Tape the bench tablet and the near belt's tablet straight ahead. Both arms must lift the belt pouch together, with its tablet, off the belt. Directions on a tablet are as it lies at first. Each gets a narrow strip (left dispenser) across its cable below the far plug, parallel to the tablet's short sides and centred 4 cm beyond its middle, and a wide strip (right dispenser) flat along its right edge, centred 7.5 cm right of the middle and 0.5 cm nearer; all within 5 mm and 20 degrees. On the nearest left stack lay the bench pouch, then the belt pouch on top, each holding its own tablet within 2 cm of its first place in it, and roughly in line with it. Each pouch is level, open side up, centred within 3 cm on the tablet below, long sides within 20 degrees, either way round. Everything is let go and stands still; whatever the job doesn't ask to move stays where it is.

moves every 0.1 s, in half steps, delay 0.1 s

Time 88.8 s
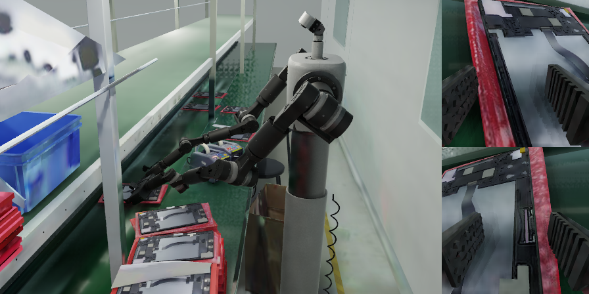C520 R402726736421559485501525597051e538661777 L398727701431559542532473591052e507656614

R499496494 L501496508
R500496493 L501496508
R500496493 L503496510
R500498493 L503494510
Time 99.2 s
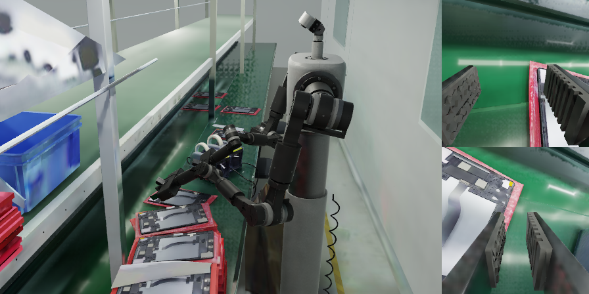C520 R466710729430563533509462592017e567681773 L431711680428557539528472592050e537684584

R498492496530488490500
R498492499530488490500
R498492499531488488500
R497492498531490491500
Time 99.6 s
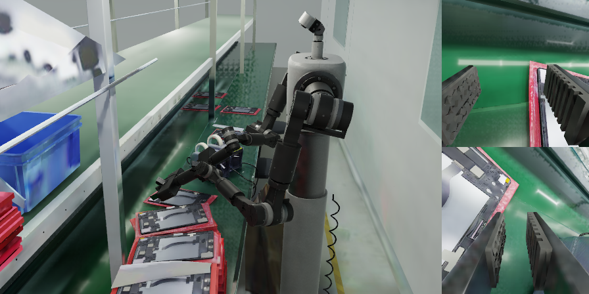C520 R466710729432560541496440580017e562678771 L431711680428557539528472592050e537684584

R497492498531490491500e466476492
R500494497531488488500e465476494
R497494498519492494500
R497496498
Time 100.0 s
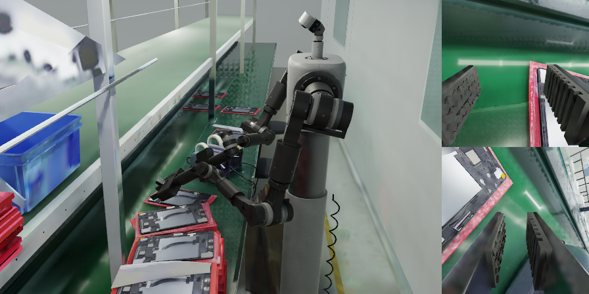C520 R466709729433555549485425564017e556674769 L431711680428557539528472592050e537684584

hold
hold
R504498498497500500500e498500503
R514492488494498501500e493496510
R528488478493496502500e484492518
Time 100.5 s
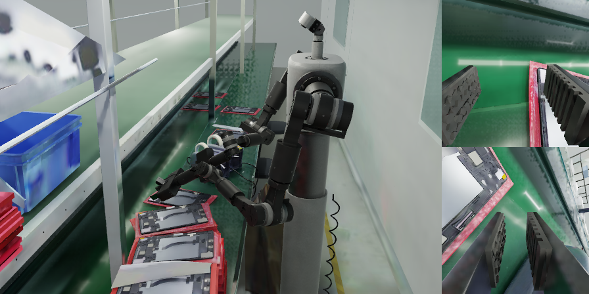C520 R467708728432556549484425564017e555673769 L431711680428557539528472592050e537684584

R543486472492496504500e476486527
R559488474493492502500e468480534
R575492483494490501500e463476544
R592500500497490498500e459470549
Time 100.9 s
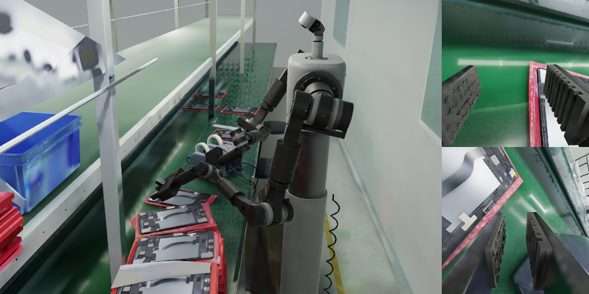C520 R479707723431558542482429568017e550670775 L431711680428557539528472592050e537684584

R602506523504488495500e454464553
R608512552510488493500e453458555
R610512583519490491500e454454556
R606508612525492493500e455452554
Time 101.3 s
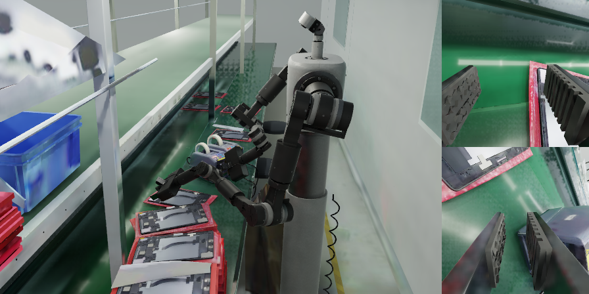C520 R503709730431561540474428564017e541663786 L431711680428557539528472592050e537684584

R594498633528494493500e458448554
R580486645532494494500e462448552
R564474646534494498500e467450545
R551466637533496499500e472454539
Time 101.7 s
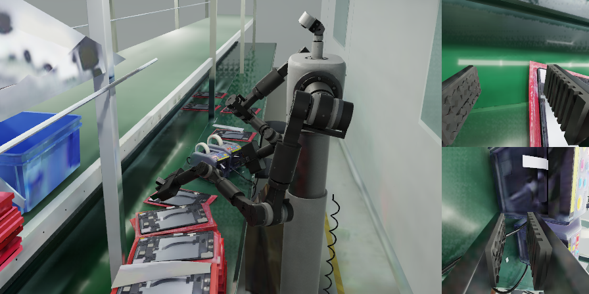C520 R524708759433555550467418546017e532653796 L431711680428557539528472592050e537684584

R535462615527498500500e478462531
R523468587522498501500e485470524
R512480548512498501500e492482514
R503492517e496492505
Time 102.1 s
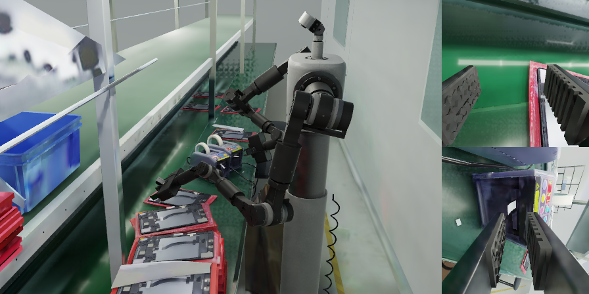C520 R531702781433545558467411530017e528646802 L431711680428557539528472592050e537684584

R499498504
hold
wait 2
R498508503506500505500
R494516505512500511500
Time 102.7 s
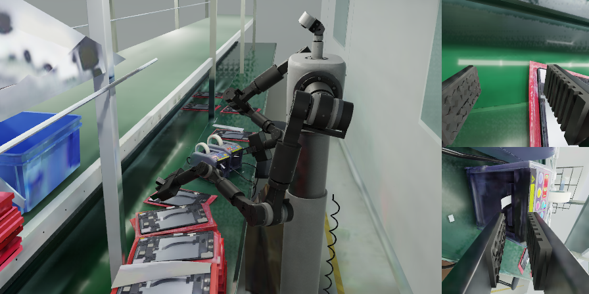C520 R531701783432543559467410528017e528645802 L431711680428557539528472592050e537684584

R496520502511500513500
R498518503510500510500
R498518503509500509500e500510473
R499516502509500509500e500508473
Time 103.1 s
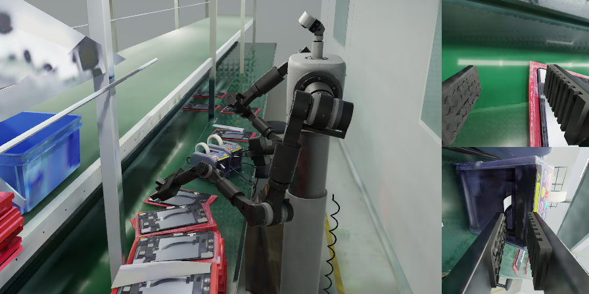C520 R529704784429532563476405521017e529649799 L431711680428557539528472592050e537684584

R496512499507498508500
R497512500505498506500
R499510502506500505500
R500506500e499502484 Le500500500
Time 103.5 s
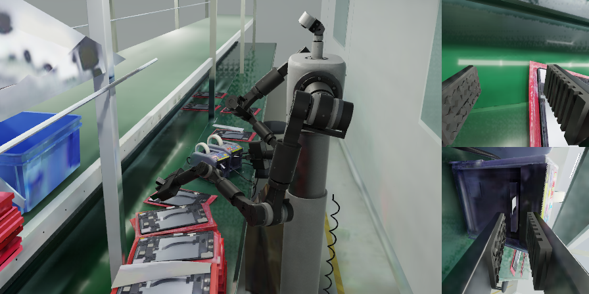C520 R529707785427525564481403516017e530650795 L431711680428557539528472592050e537684584

R500506500502500504500
R497506500504500505500
R496504502
R495502504
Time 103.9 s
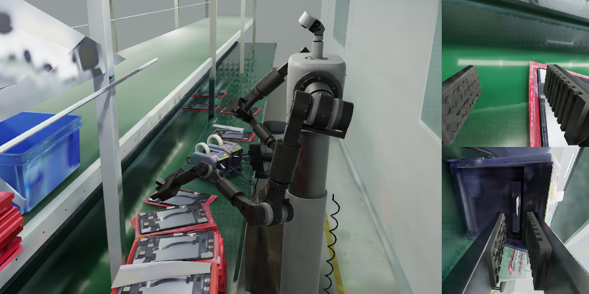C520 R529708785427522565483402514017e530651793 L431711680428557539528472592050e537684584

R495500504
R496500505
R495502504
R495502504
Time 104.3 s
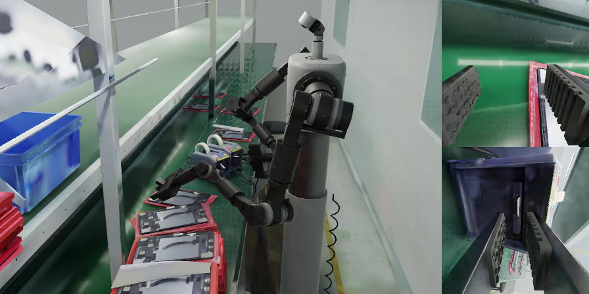C520 R528709785427522564483402514017e530651793 L431711680428557539528472592050e537684584

R496500505
R498500503
R498500503
R495500504
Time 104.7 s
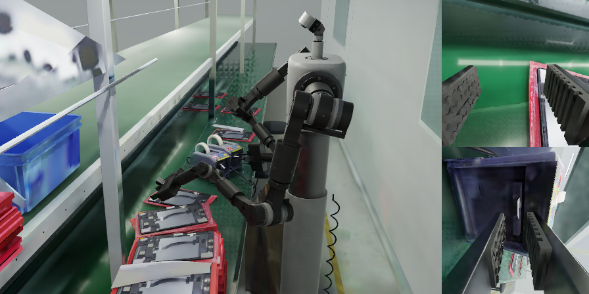C520 R527709786427522564483402514017e530651794 L431711680428557539528472592050e537684584

R495500504
R498500503
R498502503
R495502504
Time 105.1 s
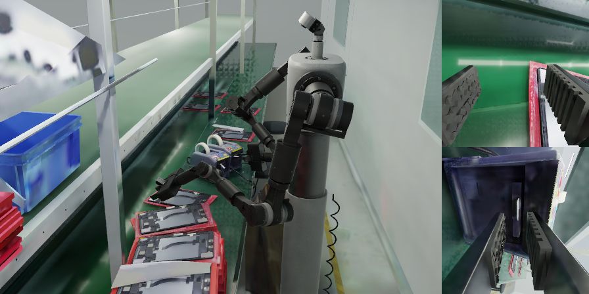C520 R527709787427522564483402514017e530650794 L431711680428557539528472592050e537684584

R495500504
hold
hold
hold
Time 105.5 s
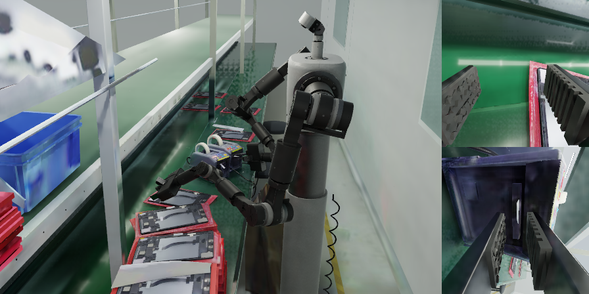C520 R526709787427522564483402514017e529650795 L431711680428557539528472592050e537684584

hold
R498502499
R497504498502498501500
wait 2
R501500498500500500495
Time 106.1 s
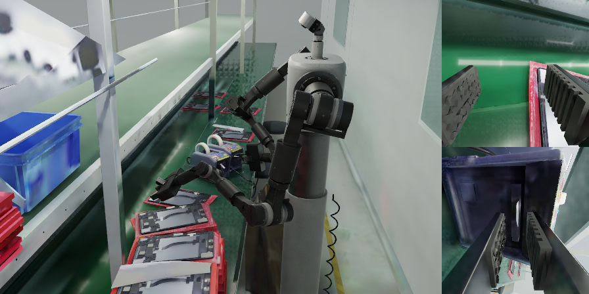C520 R525709788426521564484402513017e529650795 L431711680428557539528472592050e537684584

R501500498500500500495
R500500500500500500495
R500500500500500500495
R500500500500500500495
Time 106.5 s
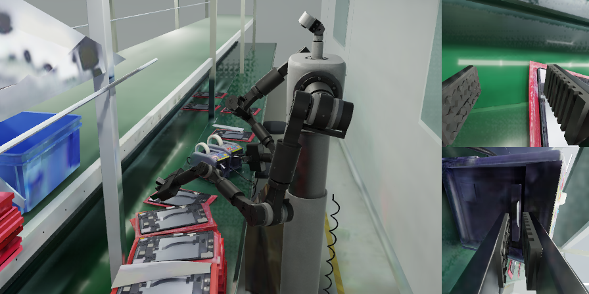C520 R525709787426521564484402513009e529650795 L431711680428557539528472592050e537684584

R500500500500500500495
hold
hold
hold
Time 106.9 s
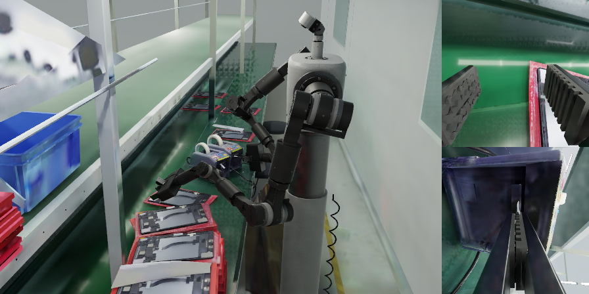C520 R525709787426521564484402513000e529650795 L431711680428557539528472592050e537684584

hold
R504500498
R508498493
R509498491
R508498493
R508500493
R506500495
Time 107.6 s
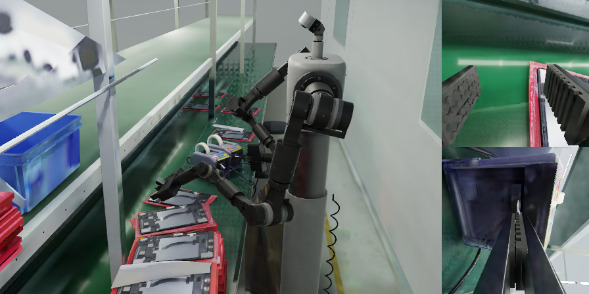C520 R527709786426520564484402513000e530651794 L431711680428557539528472592050e537684584

R506500495
R505500496
R504500498
R504500498
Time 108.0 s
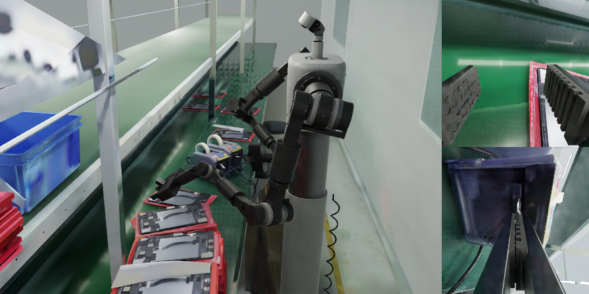C520 R528709785426520564484402513000e530651793 L431711680428557539528472592050e537684584

R504498495
R502498497e499498494 Le500500500
R502500497
R502500497
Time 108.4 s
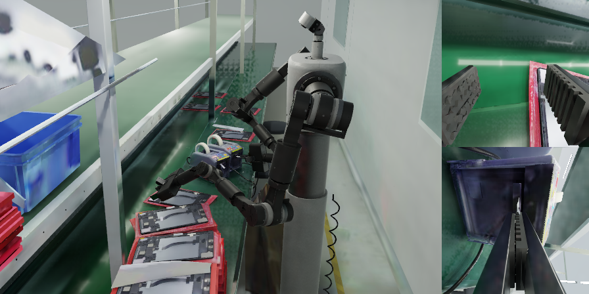C520 R528709785426521564484402513000e530652792 L431711680428557539528472592050e537684584

Re496496492 Le500500500
R502500497
R502498494
Re498498493 Le500500500
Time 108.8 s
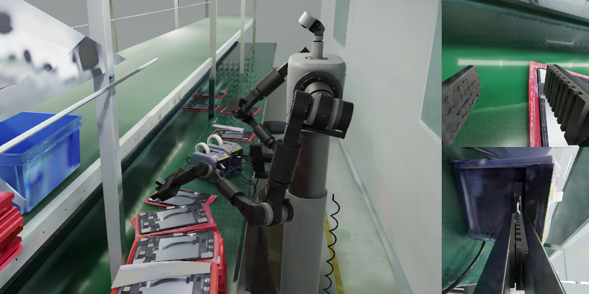C520 R529709784426521564483402513000e530652790 L431711680428557539528472592050e537684584

hold
R502500497
R504498498
Re498498493 Le500500500
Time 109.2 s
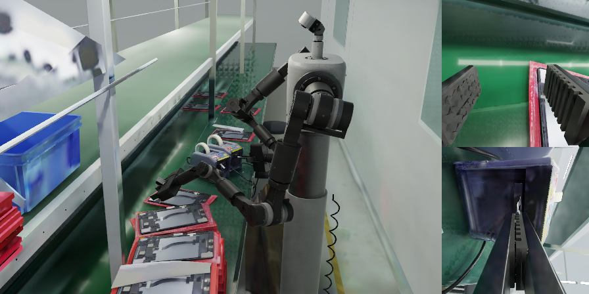C520 R530708784426521564484402513000e530651789 L431711680428557539528472592050e537684584

R502500497
R501500496
hold
hold
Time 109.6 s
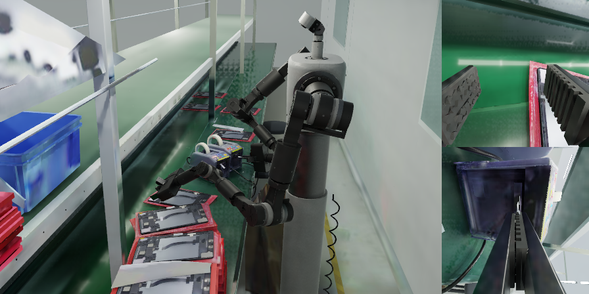C520 R530708783426521564484402513000e529651788 L431711680428557539528472592050e537684584

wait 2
R501486488493494490500
R502474477487488481500
R499470474485486479500
R498468476487486478500
R499468474487486478500
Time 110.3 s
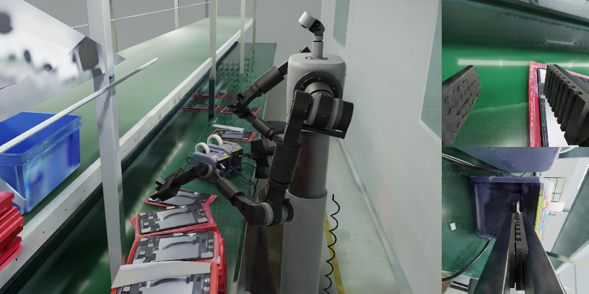C520 R531704778425537555469407520000e525644790 L431711680428557539528472592050e537684584

R497468473485486479500
R497480488491492489500
R496492499
hold
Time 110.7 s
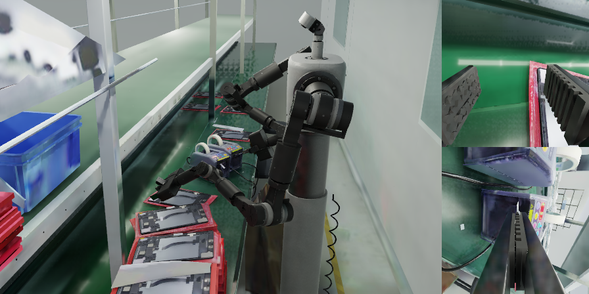C520 R531699774426549546457413524000e521636792 L431711680428557539528472592050e537684584

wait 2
R499504494e501502498
R495516476498500496500e503508500
R488532452493500490500e508514503
R478544432491502486500e512520504
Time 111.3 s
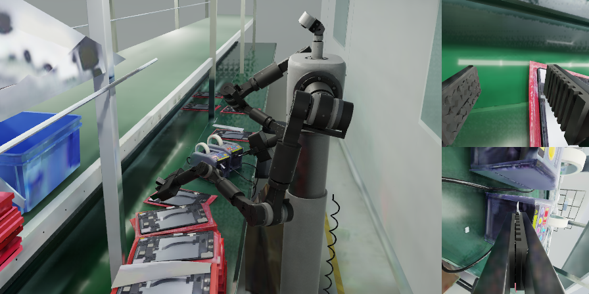C520 R530701771427552545454415524000e522637792 L431711680428557539528472592050e537684584

R465548415489502485500e516526502
R452550400486500485500e517530500
R437546397486498485500e520532503
R421540398485496487500e523534502
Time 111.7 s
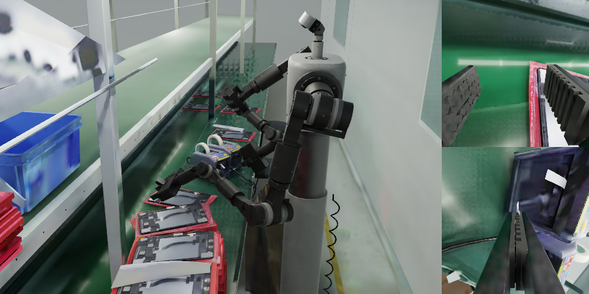C520 R521712751434564539444423530000e525643792 L431711680428557539528472592050e537684584

R405534406487496488500e523534502
R392526421490494490500e524534500
R383518439492494494500e523532502
R381514463495496496500e522530501
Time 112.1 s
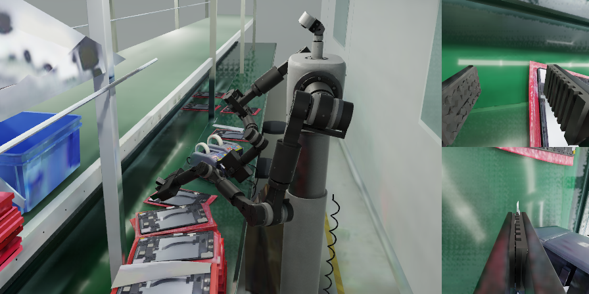C520 R499718730437572528435431532000e529649792 L431711680428557539528472592050e537684584

R381512483497496498500e520528500
R392512498501496498500e519524501
R407512512503496500500e517520500
R425512517501496498500e513516502
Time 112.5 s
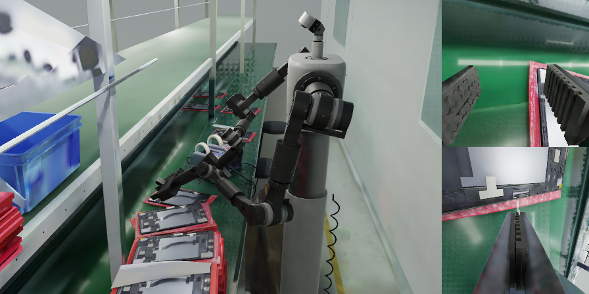C520 R474720726436573524433432529000e533655792 L431711680428557539528472592050e537684584

R446510520503498500500e510512503
R471506513e506508499
R492504504e503504500
hold
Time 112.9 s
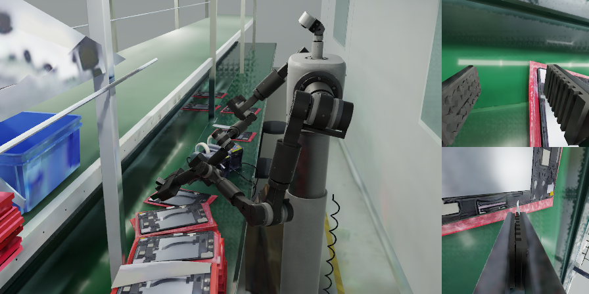C520 R464722729436573524432431527000e535657793 L431711680428557539528472592050e537684584

hold
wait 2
R497502500
R497504500
R500506500
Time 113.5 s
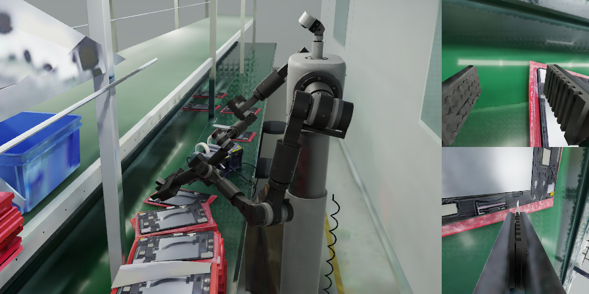C520 R464722729436573525432431527000e536657793 L431711680428557539528472592050e537684584

R500506500
R500504500
R500504500
R500506500
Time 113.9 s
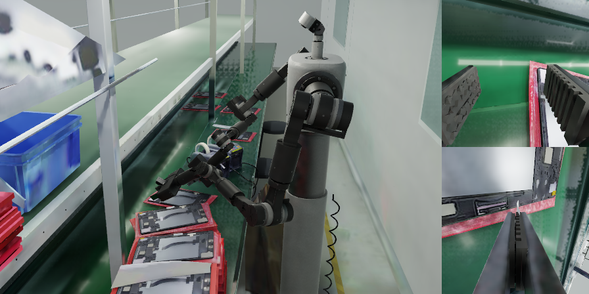C520 R464723729436573525432431527000e536657792 L431711680428557539528472592050e537684584

R500506500501500498500
R501504498
R498504499
R498504499
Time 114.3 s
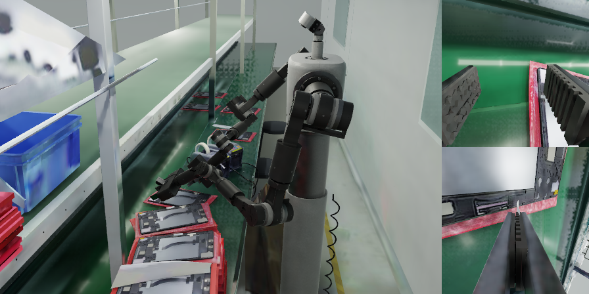C520 R463724730436573525432431527000e536658792 L431711680428557539528472592050e537684584

R500506500
R501506498
hold
hold
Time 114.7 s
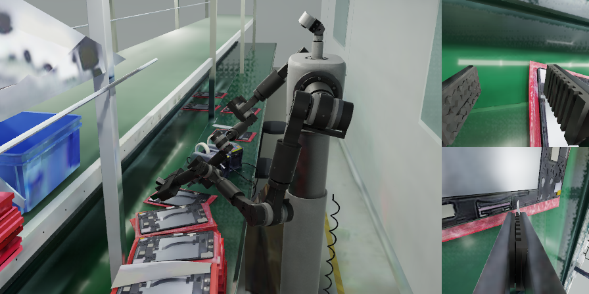C520 R463725730436573525432432527000e536658792 L431711680428557539528472592050e537684584

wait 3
R498504499498498499500
R500508497
R502506501
hold
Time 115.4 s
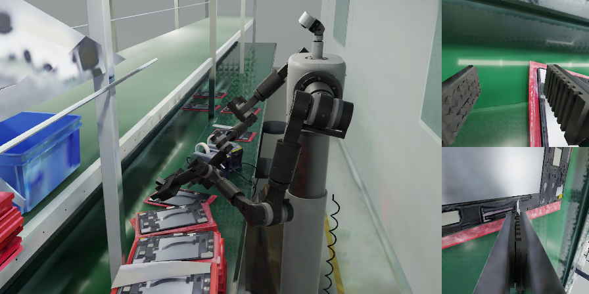C520 R463726728436573524432432526000e536658792 L431711680428557539528472592050e537684584

R500500500500500500509
R500500500500500500509
hold
hold
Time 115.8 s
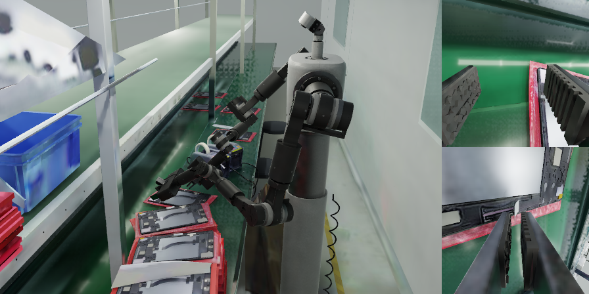C520 R463726728436573524432432526008e536658792 L431711680428557539528472592050e537684584

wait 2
R511500495
R523498492
R520498493
R522476487
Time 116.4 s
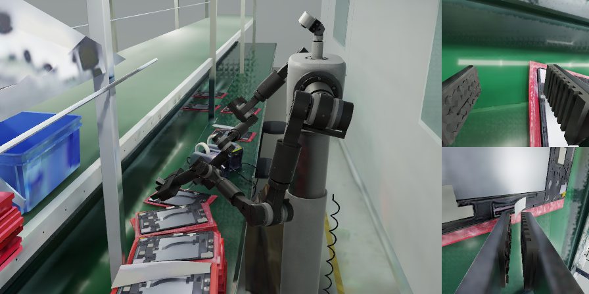C520 R466726728437574524431432527008e537659792 L431711680428557539528472592050e537684584

R529452481
R524454480504506508508
R520464483508510516508
R525470479509510514500
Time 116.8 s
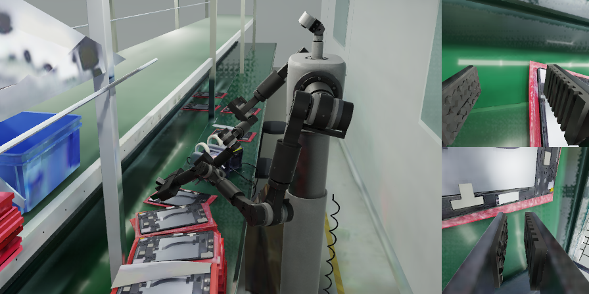C520 R471718726435570529435429527014e536658789 L431711680428557539528472592050e537684584

R527470480509510514500
R515482486504506508500
R504496491
hold
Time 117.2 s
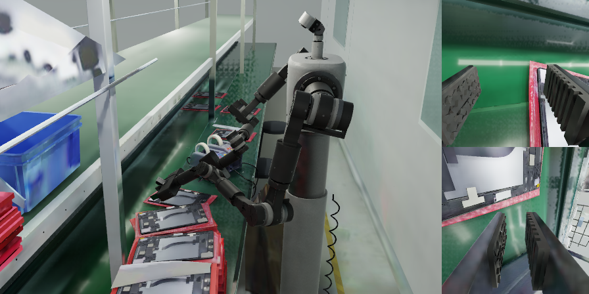C520 R475713723431563536443422527015e537659782 L431711680428557539528472592050e537684584

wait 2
R509502509503502502500e504506501
R532504534511508508500e518520503
R562506560520516517500e535536506
R592502574522520524500e550546507
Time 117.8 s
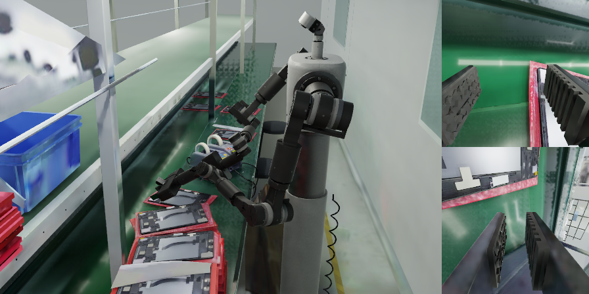C520 R479713729430557544449418525015e540662782 L431711680428557539528472592050e537684584

R612494574523522527500e559552508
R622488567519522529500e562550506
R620486553512518528500e558544505
R599486540508514523500e548534505
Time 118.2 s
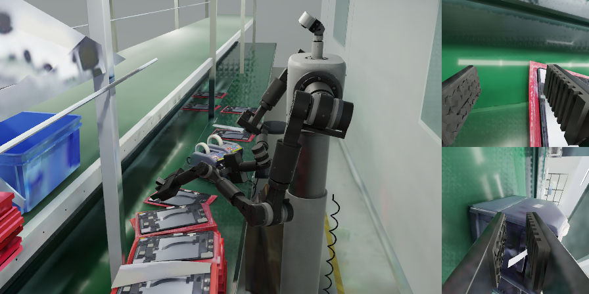C520 R502709745430532563473405519015e551671783 L431711680428557539528472592050e537684584

R564492524505508514500e530520502
R527500507e512508501
R506502499
hold
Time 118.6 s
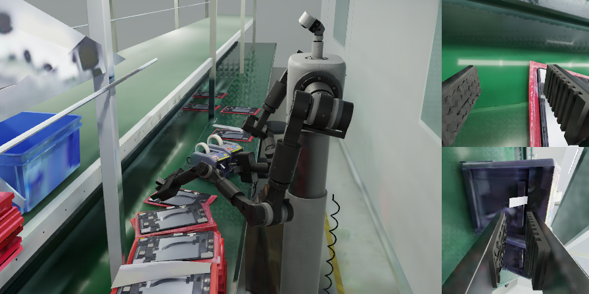C520 R513708749431524568483403517016e556675783 L431711680428557539528472592050e537684584

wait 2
R495504504502504501500
R490506507503506502500
R490508507503506502500
R491508506502506504500
